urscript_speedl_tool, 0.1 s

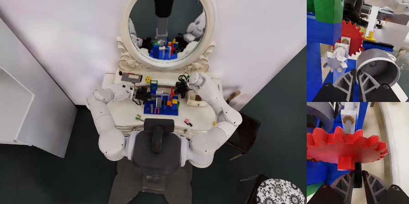R 175 1153 684, -50 86 11, 6 -9 99, 15. L 32 1155 640, 96 24 -11, -7 -19 -98, 1. Camera 1242, 1 88 47, 100 -1 0

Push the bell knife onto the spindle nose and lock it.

speedl(in_tool([0.000, 0.000, 0.000, 0.00, 0.00, 0.00]), a=5) # right
rq_move(217) # right
speedl(in_tool([0.000, 0.000, 0.000, -0.03, 0.02, -0.02]), a=5) # left
rq_move(255) # left
